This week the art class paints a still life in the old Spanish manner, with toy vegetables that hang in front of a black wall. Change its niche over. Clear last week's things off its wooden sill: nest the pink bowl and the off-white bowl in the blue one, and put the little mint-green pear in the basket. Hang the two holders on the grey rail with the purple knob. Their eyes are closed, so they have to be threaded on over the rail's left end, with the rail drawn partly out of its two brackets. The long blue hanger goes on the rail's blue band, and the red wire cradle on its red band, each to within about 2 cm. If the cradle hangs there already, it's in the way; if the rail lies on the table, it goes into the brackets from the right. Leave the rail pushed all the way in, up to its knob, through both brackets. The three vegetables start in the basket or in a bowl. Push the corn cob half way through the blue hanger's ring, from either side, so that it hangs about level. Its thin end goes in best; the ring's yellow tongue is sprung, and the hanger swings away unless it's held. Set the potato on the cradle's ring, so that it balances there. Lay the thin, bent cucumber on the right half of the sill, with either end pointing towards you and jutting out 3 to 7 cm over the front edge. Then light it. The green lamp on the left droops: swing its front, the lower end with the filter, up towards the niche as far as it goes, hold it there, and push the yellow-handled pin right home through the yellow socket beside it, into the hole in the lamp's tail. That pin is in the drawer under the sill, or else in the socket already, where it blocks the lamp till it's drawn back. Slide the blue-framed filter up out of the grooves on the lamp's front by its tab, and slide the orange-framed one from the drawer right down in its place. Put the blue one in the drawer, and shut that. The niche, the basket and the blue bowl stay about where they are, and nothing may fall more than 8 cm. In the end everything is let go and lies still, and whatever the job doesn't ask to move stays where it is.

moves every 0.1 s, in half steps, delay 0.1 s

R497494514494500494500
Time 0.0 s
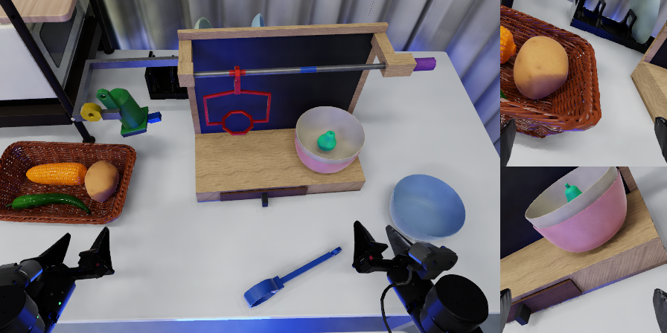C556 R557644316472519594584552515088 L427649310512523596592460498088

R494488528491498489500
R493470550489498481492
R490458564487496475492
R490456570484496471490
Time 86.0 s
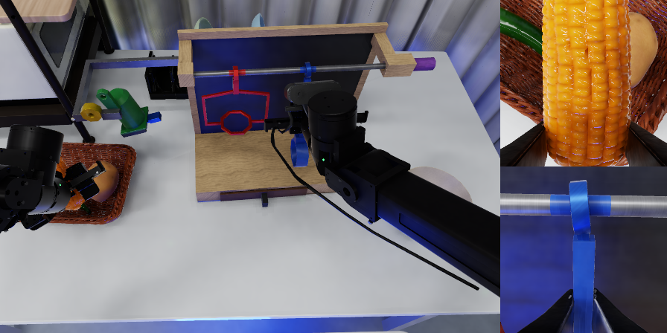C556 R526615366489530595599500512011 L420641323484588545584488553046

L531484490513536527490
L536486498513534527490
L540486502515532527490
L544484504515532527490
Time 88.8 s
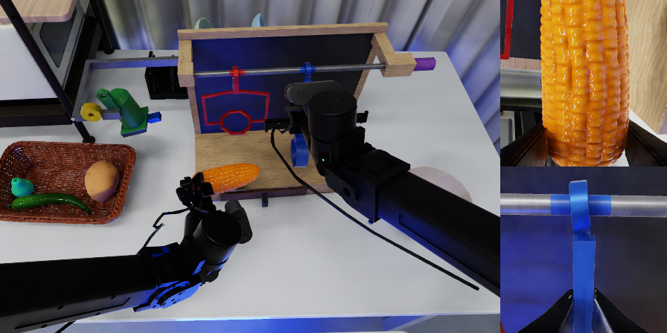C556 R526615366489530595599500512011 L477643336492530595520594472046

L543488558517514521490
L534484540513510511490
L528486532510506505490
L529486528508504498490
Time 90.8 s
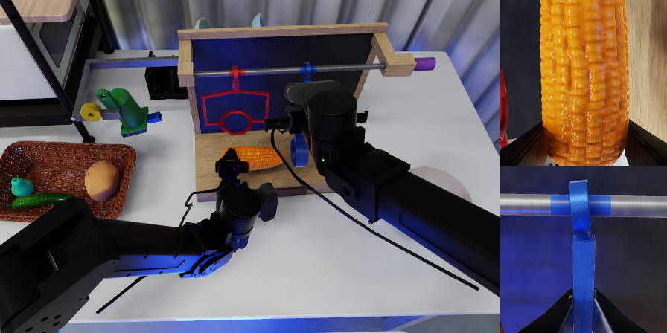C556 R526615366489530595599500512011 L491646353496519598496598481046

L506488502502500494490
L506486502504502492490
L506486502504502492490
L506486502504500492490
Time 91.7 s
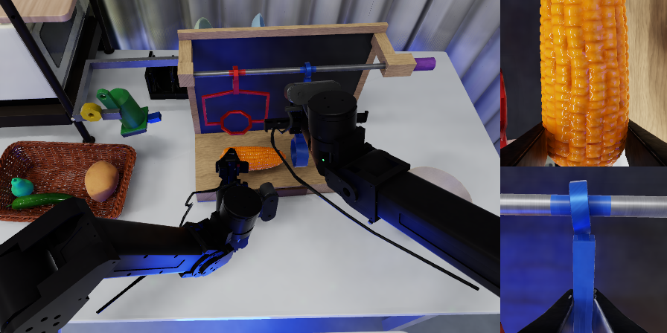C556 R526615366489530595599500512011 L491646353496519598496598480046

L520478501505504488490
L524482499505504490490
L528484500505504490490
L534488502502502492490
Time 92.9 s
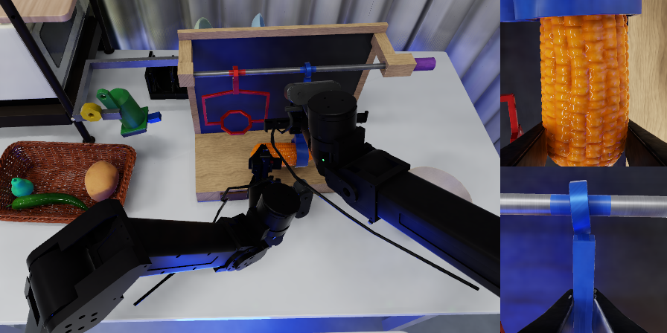C556 R526615366489530595599500512011 L507644355499518598499598482046

L534492504502500494490
L536490504502500492490
L538490502502500492490
R494500500 L534490502502502492490
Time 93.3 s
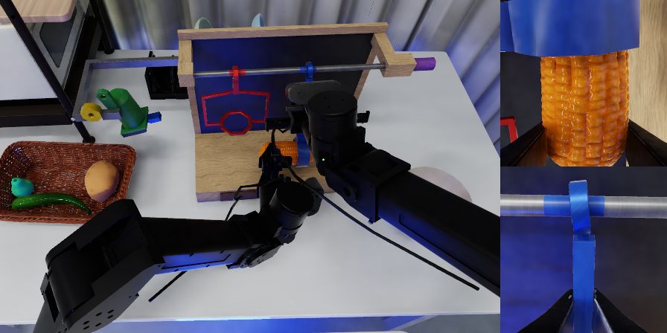C556 R527615366490530595599499510011 L512644356497518598498598482046

R494500500 L530490500502502492490
R494500500 L524492499500504492490
R494500498 L518492499500504492490
R494500500 L516492499502504492517
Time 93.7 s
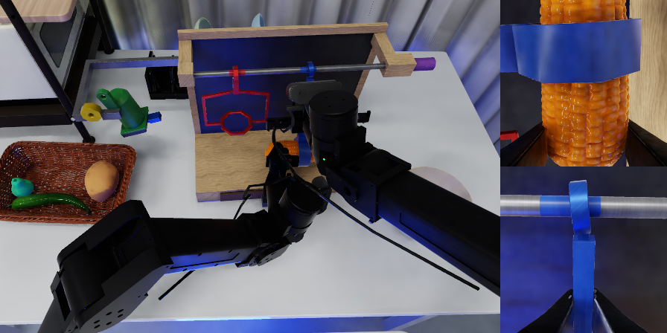C556 R527615366491530595599499510011 L514644356496518598498598482046

R494500500 L514492499502504492517
R494500500 L514490499502504492512
R500500500 L510490499502502492500
R504500500 L510490501502502494500
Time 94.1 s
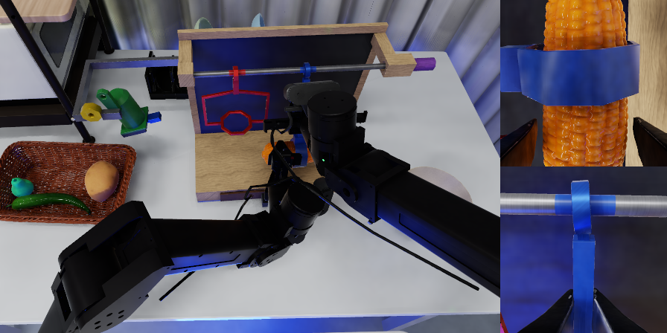C556 R525615366488530595599500513011 L515644356497518598499598482061

R504500500 L508492500502502494500
R504500500 L508492500502502494500
R506500502 L508492500502502492500
R506500502 L508492500502502494500
R506500500 L494492496502502494500
R506500500 L482490491502502494500
R504500502 L465488484502500494500
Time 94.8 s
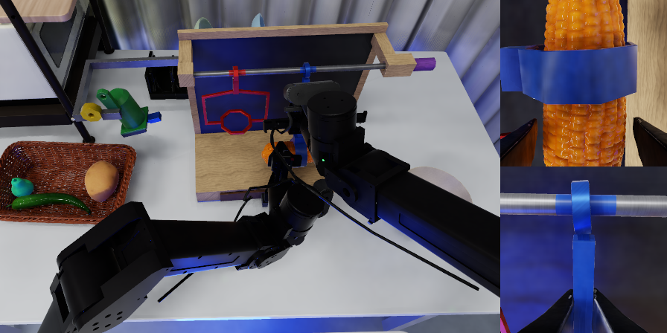C556 R525615366488530595599500513011 L515644355498518598498598482061

R506500502 L453484479502500494500
R506500504504502500490 L448482467
R504500506508502500490 L448480457
R504500508514502501490 L462478456502502494500
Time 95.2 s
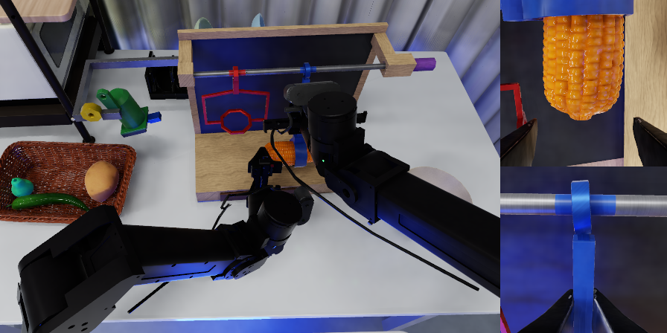C556 R525615366487529595599501513011 L505642350498518598498598482061

R503500512518502499490 L474478459
R503500514522504499490 L476476463496500502500
R503500514524504499490 L470476466492496508500
R505498512522504499490 L460472462485496515500
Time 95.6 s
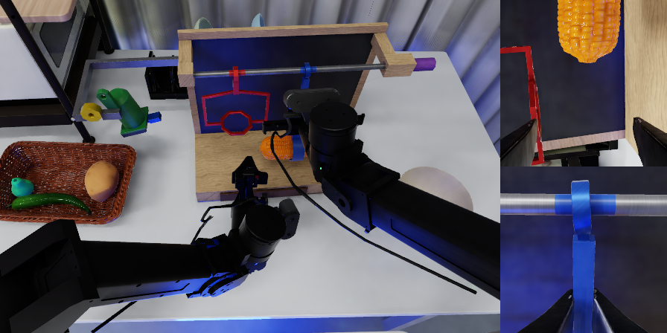C556 R525615368487518598599501513011 L499639342498520598496598480061

R505498510518502499490 L450474455481496519500
R504498508514502499490 L456478460481496517500
R504498508512502499490 L454478459481496515500
R504500506510502499490 L452474455479496517500
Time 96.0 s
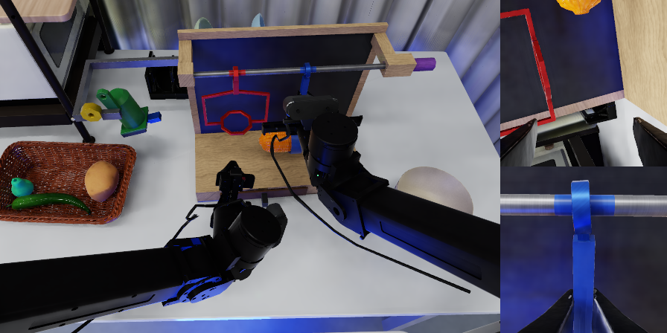C556 R525615369487507599599500513011 L490634335493530595484594469061

R504500506508502498490 L456468458481496513500
R504500504504502498519 L448476463477494513500
R504500502502502498519 L438484465473494513500
R506502502500502498516 L447486473477496509500
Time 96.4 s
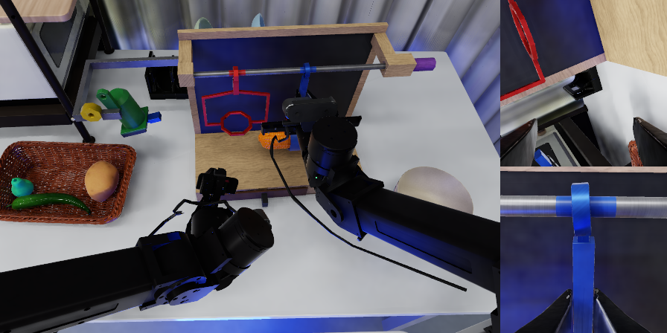C556 R524614370487503599599501513020 L481629327487542590474586456061

R506506502 L443496483478496507495
R504508502 L434504490474496505495
R504508502 L436506492476496505500
R506508492 L438508493474498505500
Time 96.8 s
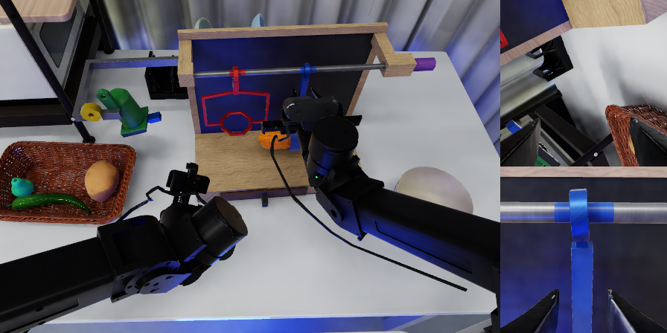C556 R524614370487502599599501513029 L468629325481554582471577443057

R505508484 L434512492472498504500
R505508480 L434510494472498502500
R507508474 L434512492472500500500
R510506466 L432512492470500498500
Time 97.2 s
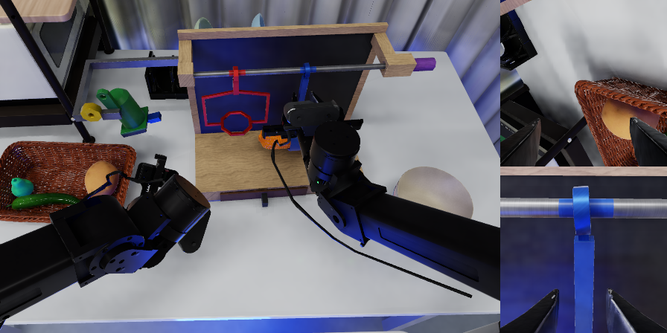C556 R525614367487502599599501513029 L455630324477566572470565430057

R510504464 L436510492472498498500
R508506472 L436510492472498496495
R507510476 L434508492472498494495
R507510480 L438504495474500493500
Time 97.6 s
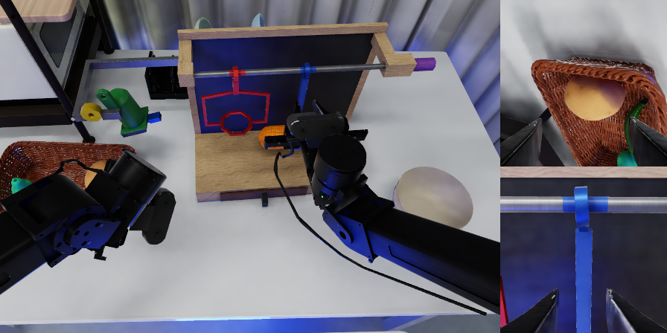C556 R525613361487502599599501513029 L441633323475578558473551419054

R507508488 L440506495474500491500
R506508496 L438506495475498487500
R506512500 L440506493477498489500
R506512500 L442508497477498487500
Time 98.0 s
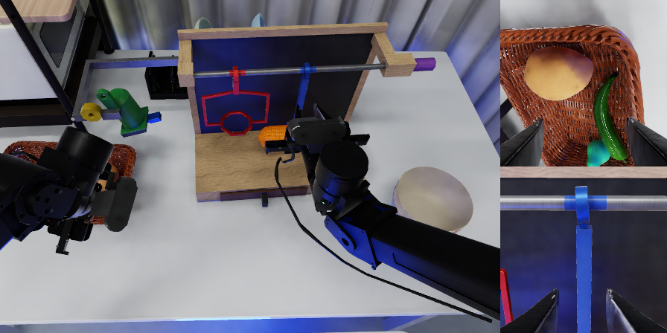C556 R526613359487501599599501513029 L427635322476587543478538410052

R504510500 L440512501475498483500
R504508500 L450512503479498483500
R506508500 L455520512479498481495
R506508500 L457528524479498479495
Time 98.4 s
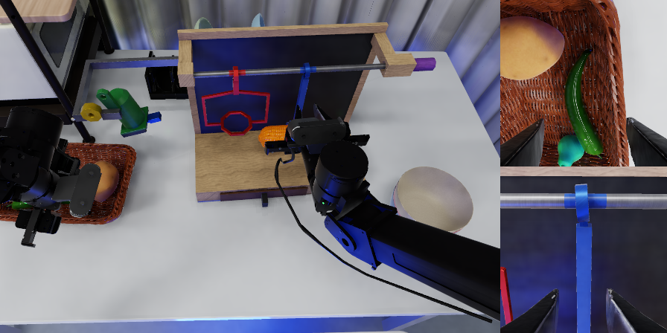C556 R526613359487502599599501513029 L415638323481594528485526405051

R504510500 L463526524481496481500
R504510500 L468528528483496479500
R506510500 L468532532483494475500
R506510500 L468532532485494477500
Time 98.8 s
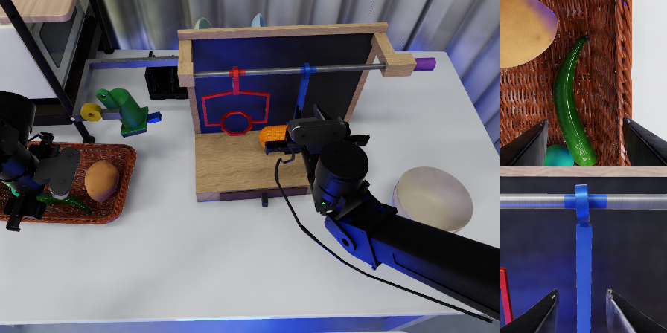C556 R526613359487502599599501513029 L406645329491598515491514401048

R506510500 L474528527487494477500
R504508500 L481520525491494479500
R504508502 L481518521493494480500
R504508502 L487514515493496484500
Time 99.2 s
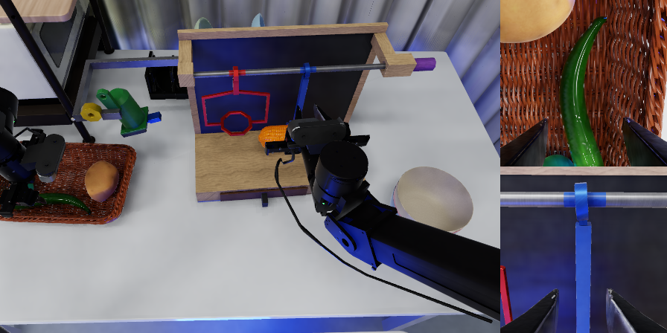C556 R526614359487502599599501513029 L399652334501600506497506400048

R504506500 L493508512495496486500
R504506500 L497506510495498488500
R504506502 L500504508497498488500
R504506502 L500504506497498490500
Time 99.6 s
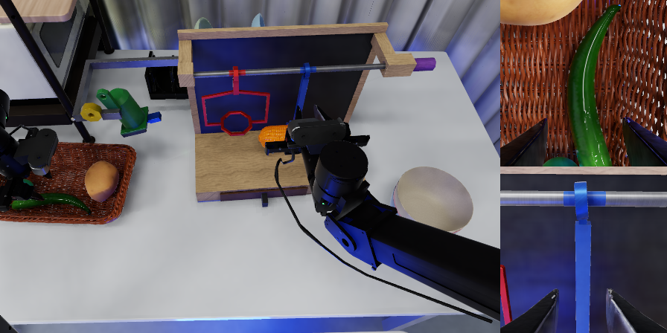C556 R526614359487502599599501513029 L396654337507600503500503400048

R504506500 L500504506497496490500
R504506500 L500504508497496490500
R504506502 L500504508497496490500
R504506500 L502500504498498492500
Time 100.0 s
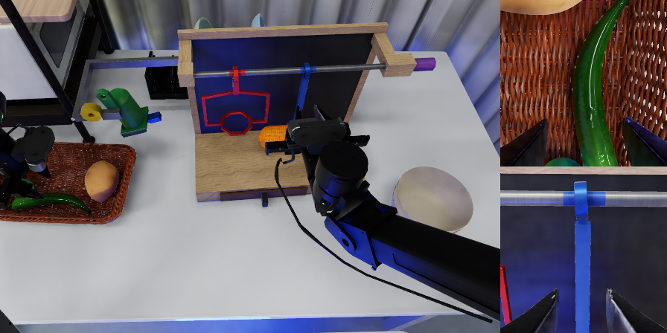C556 R526614359487502599599501513029 L394656338510599501502501400048

R504506500 L506498500498500494500
R504506500 L508496498500500494500
R504506502 L510496499500500494500
R504506502 L510496499
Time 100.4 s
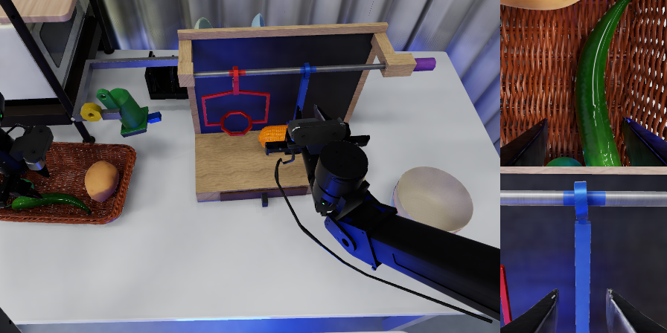C556 R526614359488502599599500512029 L393657339511599500502500400048

R502504500 L508496498
R502504500 L508496498
R502506500 L508496498
R502504500 L510496499
L510496499
R502504500 L508496498
R502504500 L506496498
L506496498
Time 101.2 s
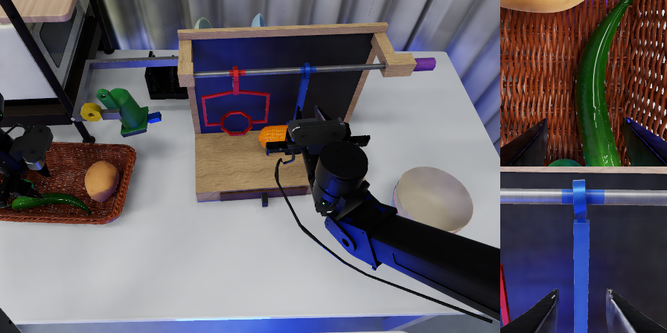C556 R526614359488502599599500512029 L394657339512599501502500400048

L504498500
L504498500
L504498500
L504498500
L504498500
L504498500
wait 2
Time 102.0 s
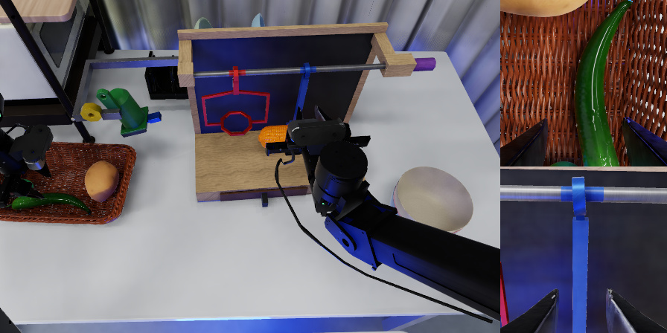C556 R526614359488503599599499512029 L394656339513599501502500400048

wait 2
R496502496500496508500 L500514500500498500500
R494504492497492514500 L500528498500496500500
R491502483497484526500 L502546498500494500500
R487502477496478534500 L502554500500492500500
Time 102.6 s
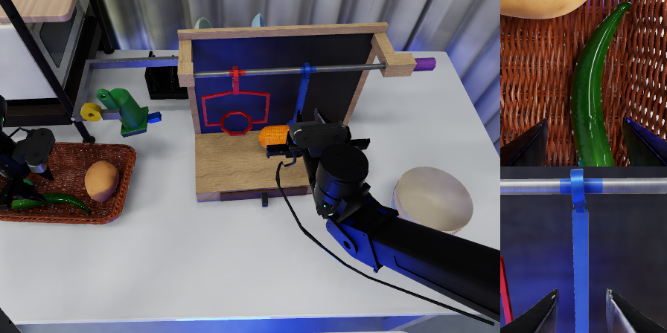C556 R526616358486504599599504514029 L395659338514599500503500400048

R483504475494476538500 L502550502
R481502475492474540500 L502542504
R483500473492474540505 L502530504
R483502473490474540505 L502524504
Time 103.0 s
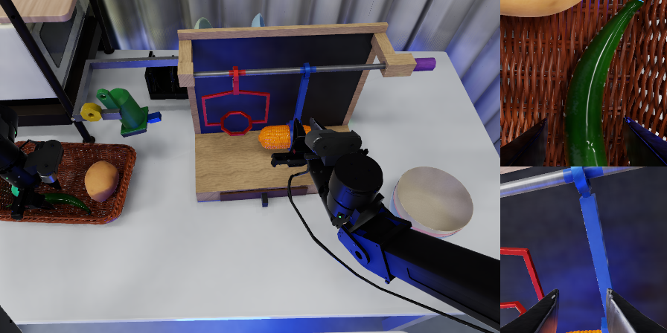C556 R524617353472504596593525526030 L395668337514599500506499400048

R483502473488474539500 L502514504502500500464
R483500473488474537500 L500508502502500500464
R482500471486474537500 L500504502500500500477
R482502471486474537500 L500504500500500500489
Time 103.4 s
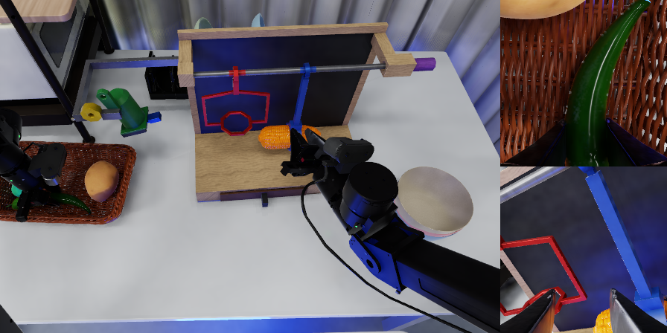C556 R522619348457504590580548536033 L396670338514599501506500400024

R484502471484474535500 L500492502500500500490
R484500471482474535500 L500480504500500500490
R484498471482476533505 L500452504
R483500473482476531505 L500430502
